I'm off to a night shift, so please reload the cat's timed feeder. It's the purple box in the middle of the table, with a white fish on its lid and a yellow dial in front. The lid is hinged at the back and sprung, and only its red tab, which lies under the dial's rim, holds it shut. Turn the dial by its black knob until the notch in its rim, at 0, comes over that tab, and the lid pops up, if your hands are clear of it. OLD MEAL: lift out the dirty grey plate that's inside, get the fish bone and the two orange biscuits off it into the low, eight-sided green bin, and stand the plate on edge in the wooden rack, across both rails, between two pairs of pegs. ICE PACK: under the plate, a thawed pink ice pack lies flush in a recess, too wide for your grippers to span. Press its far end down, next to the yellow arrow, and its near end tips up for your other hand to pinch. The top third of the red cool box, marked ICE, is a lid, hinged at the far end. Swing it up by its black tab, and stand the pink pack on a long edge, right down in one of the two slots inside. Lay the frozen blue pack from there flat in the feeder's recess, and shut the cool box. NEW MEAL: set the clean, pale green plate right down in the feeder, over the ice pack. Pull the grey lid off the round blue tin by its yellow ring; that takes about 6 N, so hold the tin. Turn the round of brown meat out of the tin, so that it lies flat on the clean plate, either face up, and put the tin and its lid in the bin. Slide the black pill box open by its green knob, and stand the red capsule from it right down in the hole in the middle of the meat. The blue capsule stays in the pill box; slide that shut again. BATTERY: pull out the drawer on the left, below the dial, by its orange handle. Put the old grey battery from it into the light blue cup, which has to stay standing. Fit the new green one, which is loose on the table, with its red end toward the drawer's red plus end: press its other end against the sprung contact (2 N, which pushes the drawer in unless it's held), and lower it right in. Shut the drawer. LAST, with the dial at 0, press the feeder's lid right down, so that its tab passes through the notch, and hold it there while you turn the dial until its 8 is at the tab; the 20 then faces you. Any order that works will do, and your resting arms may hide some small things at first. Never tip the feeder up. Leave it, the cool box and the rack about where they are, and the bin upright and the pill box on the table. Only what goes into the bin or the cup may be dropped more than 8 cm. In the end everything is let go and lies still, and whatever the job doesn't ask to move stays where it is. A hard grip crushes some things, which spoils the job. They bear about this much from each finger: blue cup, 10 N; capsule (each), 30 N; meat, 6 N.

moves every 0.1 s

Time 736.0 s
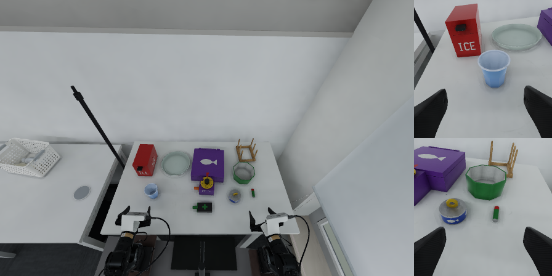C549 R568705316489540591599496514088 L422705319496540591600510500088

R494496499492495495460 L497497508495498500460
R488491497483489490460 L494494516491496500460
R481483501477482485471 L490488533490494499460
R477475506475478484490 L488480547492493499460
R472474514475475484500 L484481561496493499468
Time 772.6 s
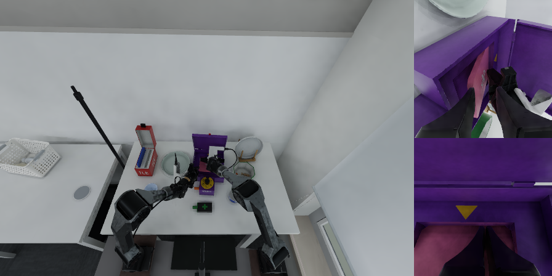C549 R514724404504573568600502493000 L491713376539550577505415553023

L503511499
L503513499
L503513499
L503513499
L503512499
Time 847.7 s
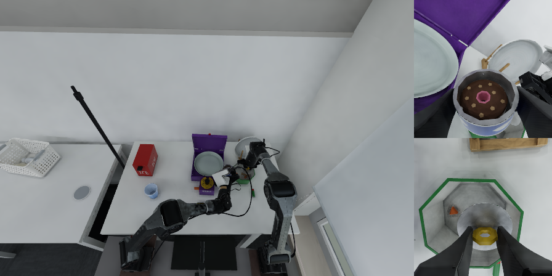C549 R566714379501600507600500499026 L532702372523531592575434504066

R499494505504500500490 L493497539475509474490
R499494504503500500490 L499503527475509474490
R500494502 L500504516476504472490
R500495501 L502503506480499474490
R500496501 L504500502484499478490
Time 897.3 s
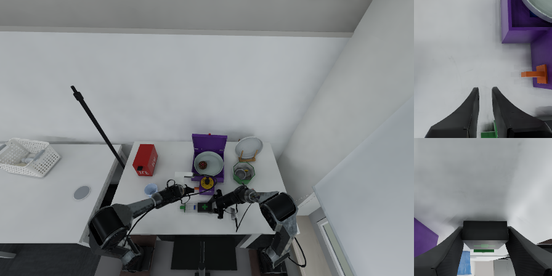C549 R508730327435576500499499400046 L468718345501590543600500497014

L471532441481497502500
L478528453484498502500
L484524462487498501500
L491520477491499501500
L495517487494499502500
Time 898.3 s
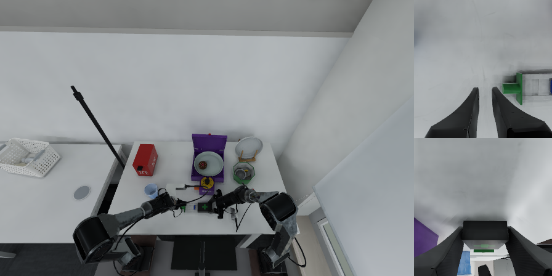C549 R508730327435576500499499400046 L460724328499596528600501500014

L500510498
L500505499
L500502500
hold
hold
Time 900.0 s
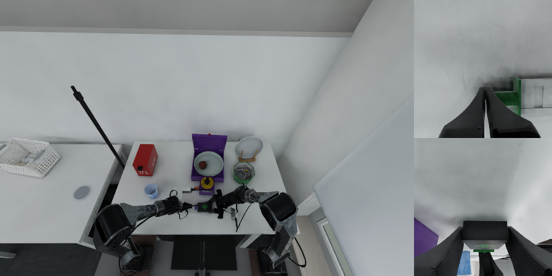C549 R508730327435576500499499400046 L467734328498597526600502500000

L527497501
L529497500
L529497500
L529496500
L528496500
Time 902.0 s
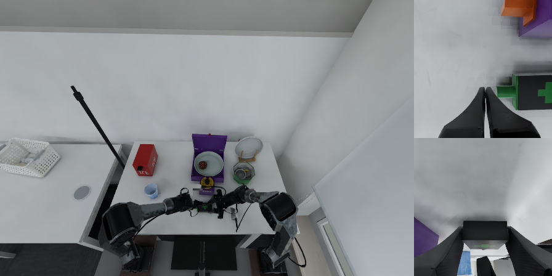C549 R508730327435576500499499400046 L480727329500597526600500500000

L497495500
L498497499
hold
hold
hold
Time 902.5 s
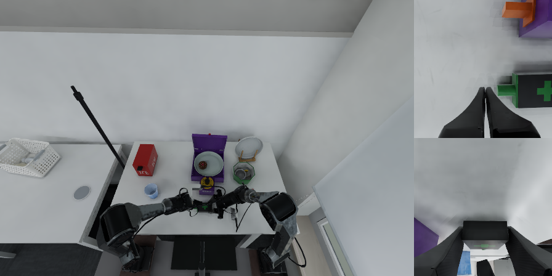C549 R508730327435576500499499400046 L480725329500596526600500500000

hold
R500500500500500500518 L504492510501509501526
R500500500500500500518 L508484520501519501526
R500500500500500500510 L507484525499529503516
L505487524497534504500
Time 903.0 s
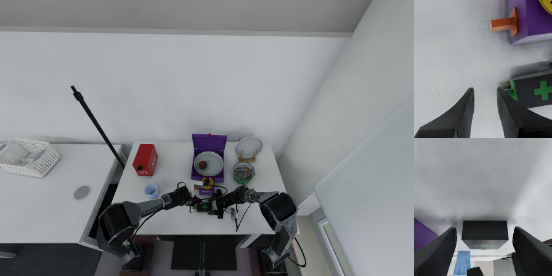C549 R508730327435576500499499400063 L480722334502597525598503479025

R509491500 L503492521495538504500
R518481500501499500500 L502495518494539504500
R528480504509490496500 L504495518496540501500
R533485506516481492500 L505493519497540499500
R537491512522474488500 L507490520499541496500
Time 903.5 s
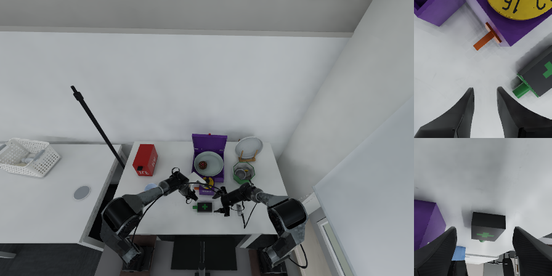C549 R515725328438578501507507401063 L479720341508599514576503435025

R539493518526471487500 L508488521500541493500
R543494523527471484500 L510488521503541490500
R545496525528471482500 L512487522504541488500
R549497527527471480500 L514489519506541486500
R552498529526471478500 L516491517506540485500
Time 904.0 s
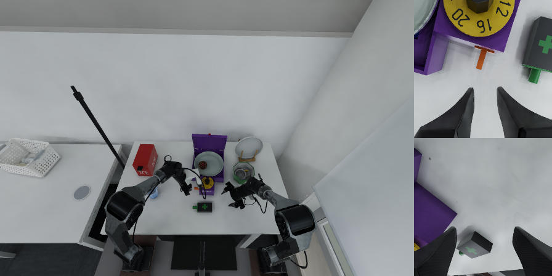C549 R533723336455589507555534424063 L480717350525597504520499402025

R556498531525471476500 L516495512505532485500
R558496531525471475500 L515498508503525487500
R560495532523471473500 L513496504501513490500
R562493532522470472500 L512494502500505492500
R563495529519470471500 L512492501500500493500
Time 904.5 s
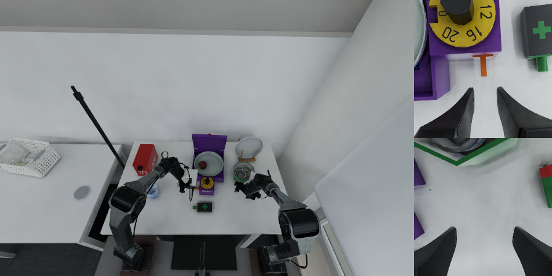C549 R555722344480597516590525464063 L481718353535594499492502400025

R564497525516470471500 L512492500499499494500
R554499519512475475500 L511492500499498494500
R544500516509480480500 L511492500499498495500
R528499514507488487500 L509493500499498496500
R517499513507494493500 L506495500500499497500
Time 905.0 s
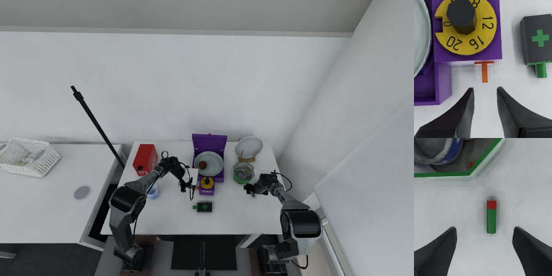C549 R571722347498598519600503494063 L483717353538592499493502400025

R510499513506497496500 L503497500
R508499512506499497500 L502498500
R507499512506499497500
R507499512506499497500
R506499510505500498500
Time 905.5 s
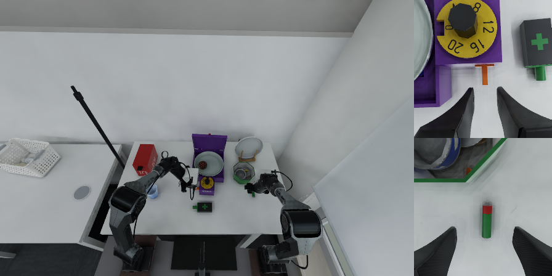C549 R572721348500598522600501496063 L484717353539592499493502400025

R503500506503500499500
R502501503
hold
hold
hold
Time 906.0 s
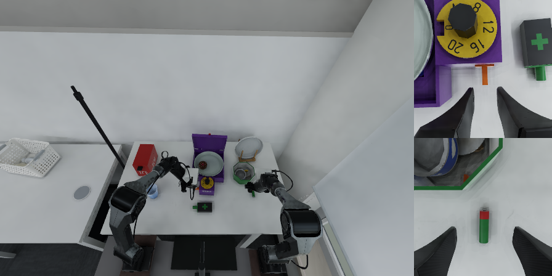C549 R573721350501597524600500496063 L484717353539592499493502400025

hold
R500500500500500500495 L504510500
R500500500500500500495 L509520500
R500509503500501500491 L511526500
R500518505500502500491 L511530498
R499521506500502500491 L508527498
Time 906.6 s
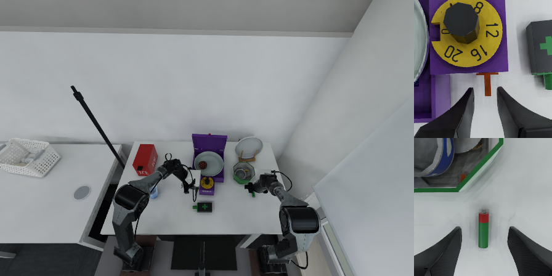C549 R573725350501597524600500495050 L487722354540592500493503400025

R499519506500501501491 L507525497
R498516506500500501491 L504518497
R498514505501499500491 L502512497
R498509504501500500491 L500508498
R498503502501500501492 L500507498
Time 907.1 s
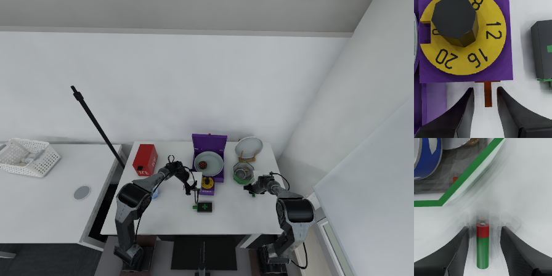C549 R574731352502597524600500494033 L489726353540592500494503400025

R498500501500500501495 L500507498
R498499500 L500507498
R498499500 L499506498
R498498501 L499504498
R498498501 L499502498
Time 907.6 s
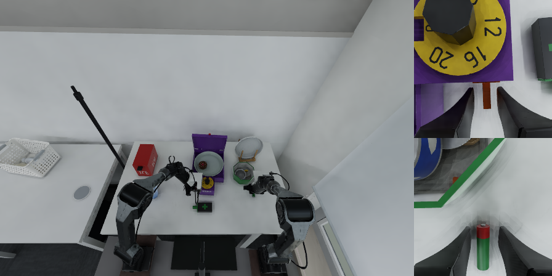C549 R573732352501597523600500494030 L489727353540592500493503400025

R498498500
R499498501
hold
hold
R499498501
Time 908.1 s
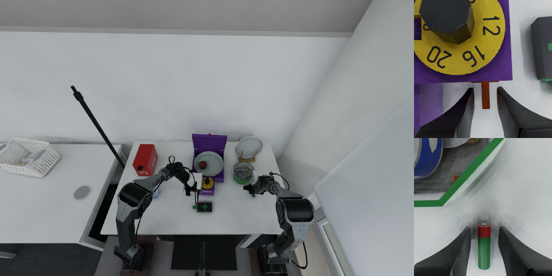C549 R573732352501597523600501494030 L489728353539592500493502400025

R499498501
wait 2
R499499501501500500494 L500499501500500500494
R500499501501500500494 L500499500499500500494
R500499501501500500488 L500499500499500500488
R500500500501500500488 L500499501500500500489
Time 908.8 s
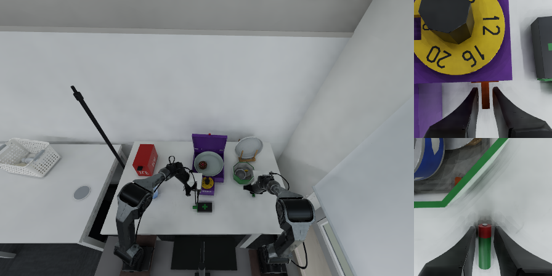C549 R573731352501597523600501494020 L489728353539592500493502400015

R500500500501500500489 L500499500500500500491
R500500500500500500492 L500500500499500500494
R500501500500500500492 L500500500499501500495
R500501500500500500495 L500499500500501500495
R500501500500500500504 L501500500500500500495
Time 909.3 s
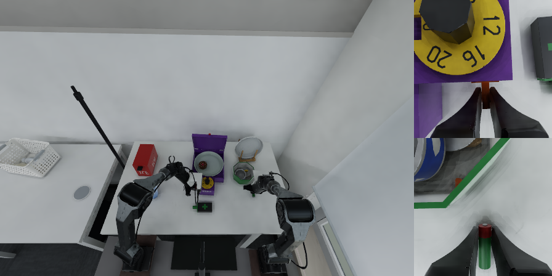C549 R573731352501597524600501494014 L489728353539592499493502400008

L500500500500500500504
hold
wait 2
L493500501
L485500501
R500491500 L479500501
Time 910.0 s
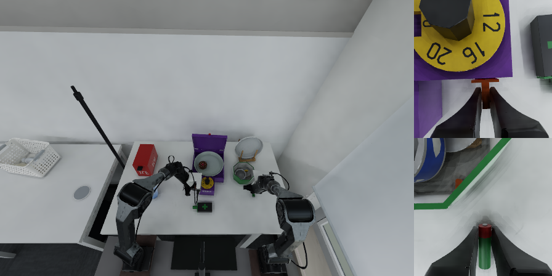C549 R573731353501597524600501494014 L488728353539592499493502400008

R500481500 L474500501
R500474500 L473500501
R501471501 L473501501
R501480501 L473500501
R501489501 L473500501
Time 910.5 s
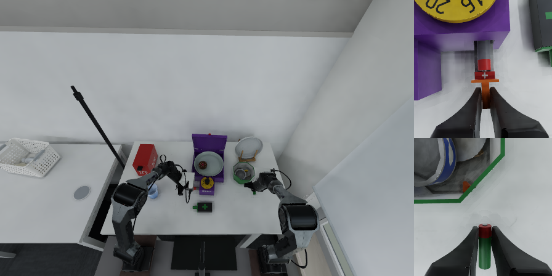C549 R573724352501597524600501494014 L478728353540592499493501400008

R502495501 L474500500
R502496501 L475500500
R502496502 L483500500
R502496502 L491500500
R502496501 L496500499
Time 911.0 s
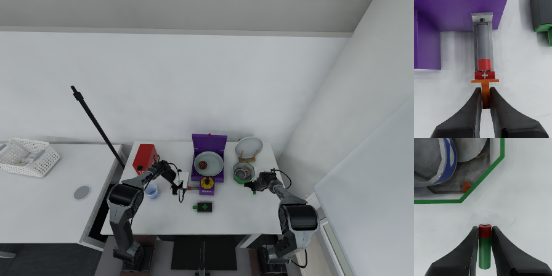C549 R573723353501597524600501494014 L471728354540592499493501400008

R501498501 L496500499
R501499500 L497500499
L497500499
L498500499
hold
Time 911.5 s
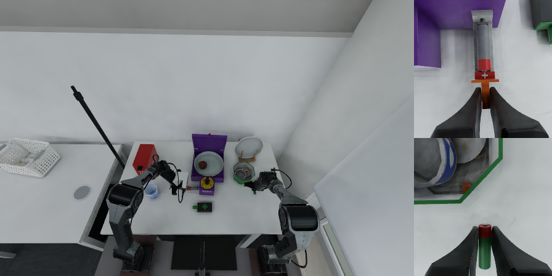C549 R573723353501597524600501494014 L471728354540592499493502400008

hold
hold
L499500499500501500516
L499500499500501500516
L500500500499500500510
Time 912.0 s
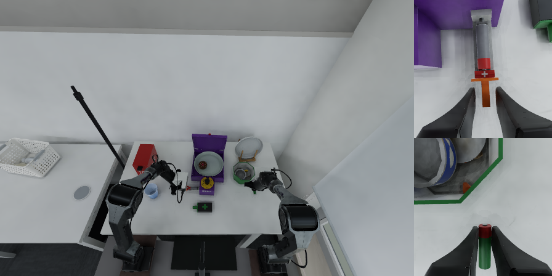C549 R573723353501597524600501494014 L470727354540592499492503400023

hold
hold
hold
L499490500
L498479500
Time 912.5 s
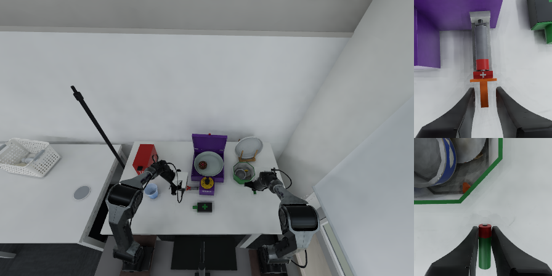C549 R573723353501597524600501494014 L470726353540591498492501400023

L504471501502499502500
L511467503504499503500
L524474502507498504500
L535482499508499506500
L534492498507499507500
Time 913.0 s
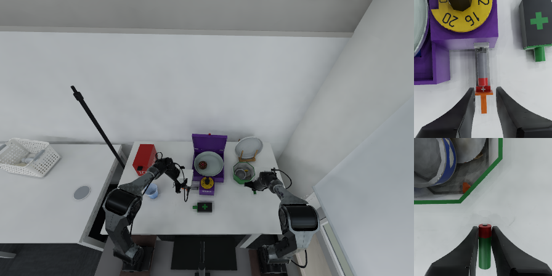C549 R573723353501597524600501494014 L478717352535594502493505400023

L527498500507499507500
L515499504507499504500
L507499507506499502500
L503498509505499500500
L502498509505499500500
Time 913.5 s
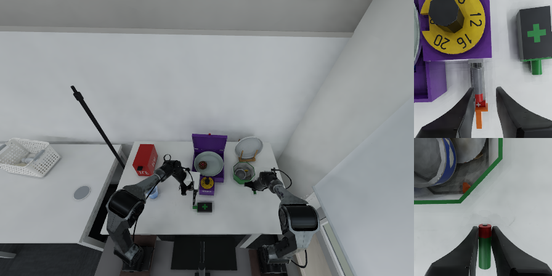C549 R573723353501597524600501494014 L482717350530595504492506400023

L502498509505499500500
L502498509505499500500
L502498506504500500500
L501499504
L501499502
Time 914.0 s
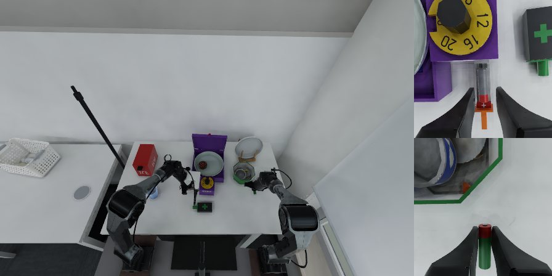C549 R573723353501597524600501494014 L483717352530595507493510401023

L500499501
hold
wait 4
L503508502
L507516503
L508520502
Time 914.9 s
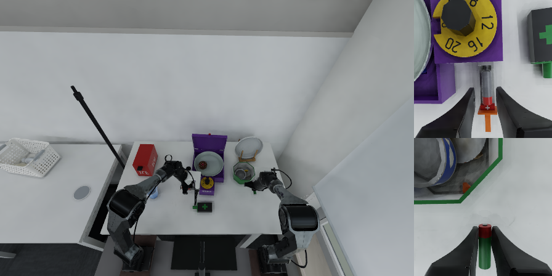C549 R573723353501597524600501494014 L484718353530595509493512401023

L507522501
L506520499
L506519499
L504514498
L502510498
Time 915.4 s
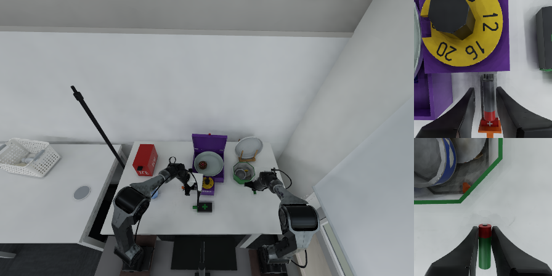C549 R573723353501597524600501494014 L486724354530595509493512401023

L501507498
L500506497
L500505497
L500505497
L500504498
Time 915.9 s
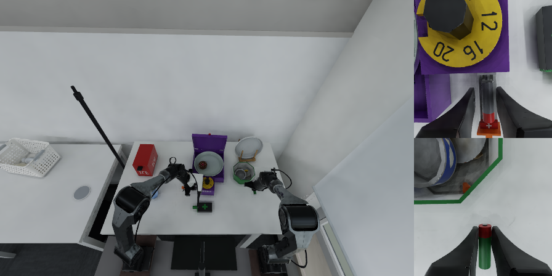C549 R573723353501597524600501494014 L486725354530595509493512401023

L500503499
hold
hold
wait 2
L500500500500500500494
L500500500500500500494
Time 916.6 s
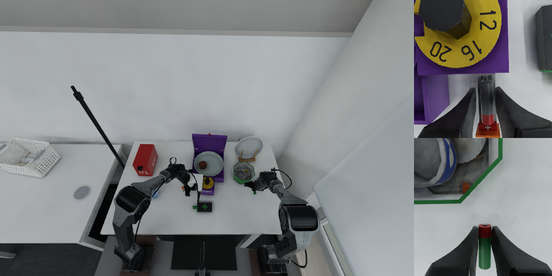C549 R573723353501597524600501494014 L486725353530595508493511401019

L500500500500500500488
L500500500500500500490
L500500500500500500493
L500500500500500500495
L500500500500500500495
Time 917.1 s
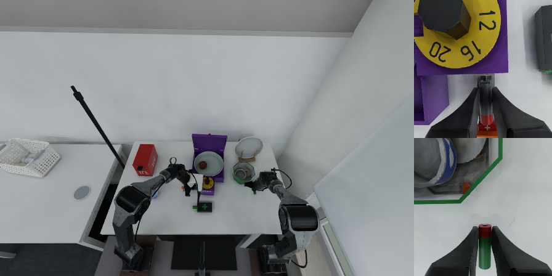C549 R573723353501597524600501494014 L486725353530595508493511401013

L500500500500500500504
hold
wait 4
L500489501
L501477501
L501469501
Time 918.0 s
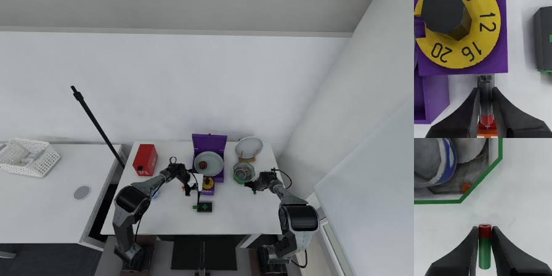C549 R573723353501597524600501494014 L486724353530595507493510401013

L500463502502499499500
L500471502
L500482501
L499491501
L499493501
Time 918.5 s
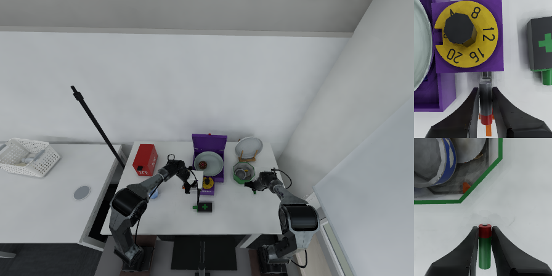C549 R573723353501597524600501494014 L487717353531595508493510401013

L500493501
L500493501
L500494502
L500495501
L500497501
hold
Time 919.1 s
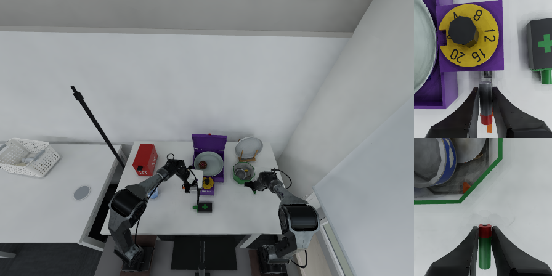C549 R573723353501597524600501494014 L487715353531595509493511401013

hold
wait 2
L484497497505504508500
L469494495510507516500
L452495489513511525500
L443499484514513531500
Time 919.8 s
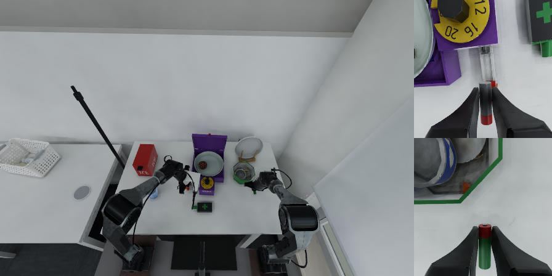C549 R573723353501597524600501494014 L479712353519597516485519403013

L437503484513514536500
L434504487513514537500
L434500493514514538500
L435496497515515538500
L441489503517516538500
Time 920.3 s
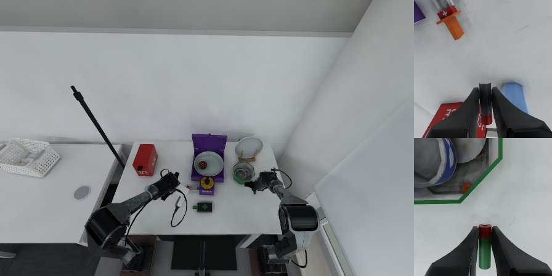C549 R573723353501597524600501494014 L452710347477590538454525414013

L445483507518517538500
L450479509519518538500
L452477509519519539500
L457482506516519540500
L460486502514519540500
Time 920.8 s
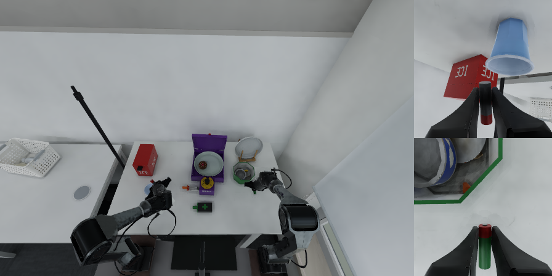C549 R573723353501597524600501494014 L437703348458566562429520432013

L469496498509517534500
L476502496506515528500
L485501499504510520500
L490497503503506515500
L494494505503503512500
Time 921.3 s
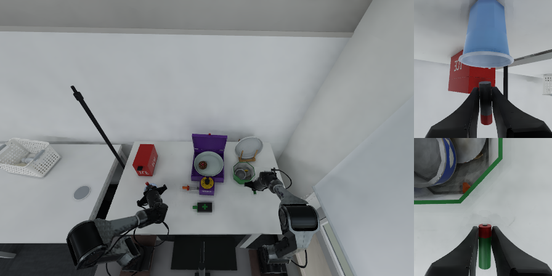C549 R573723353501597524600501494014 L429705345456552573417507445013

L494494505502503512500
L494494505502503512500
L494494505502502512500
L494495505502502511500
L495496503501501508500
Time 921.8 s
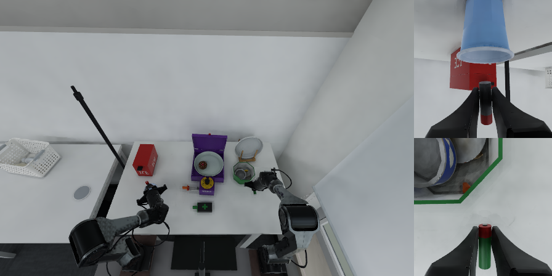C549 R573723353501597524600501494014 L428704346454548575415501447013

L497497502501501505500
L498498501
hold
hold
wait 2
L500508500
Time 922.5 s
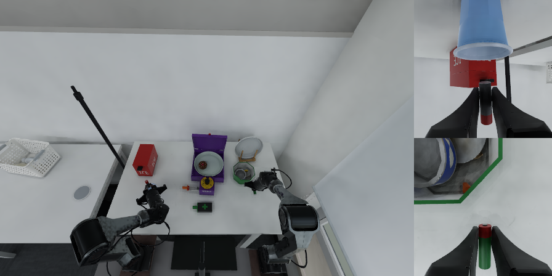C549 R573723353501597524600501494014 L428703346453546575415499448013

L501515500
L501519501
L502519501
L503519501
L502518500
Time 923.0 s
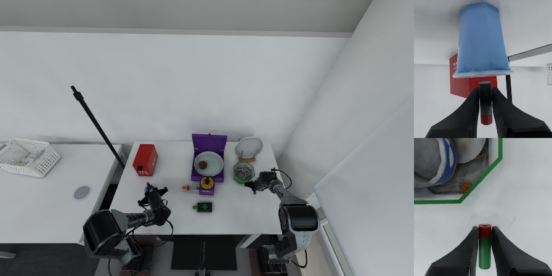C549 R573723353501597524600501494014 L428709347453545576415497448013

L501511500
L501506499
L500502499
L499501498
L499501498
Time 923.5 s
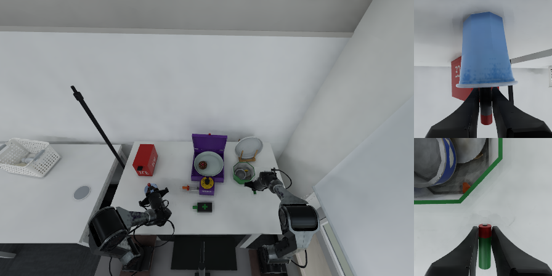C549 R573723353501597524600501494014 L428712347453545576414498449013

L498501498
L498500498
L499500499
L499500499
hold
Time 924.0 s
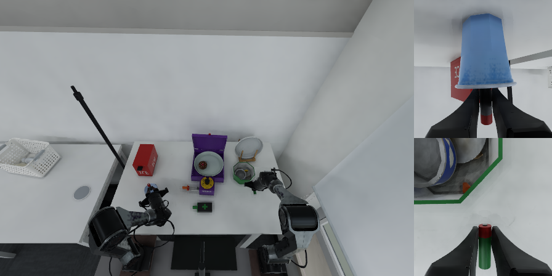C549 R573723353501597524600501494014 L428712347453546576415498448013

hold
hold
hold
L500499500500500499514
L500499500500500499513
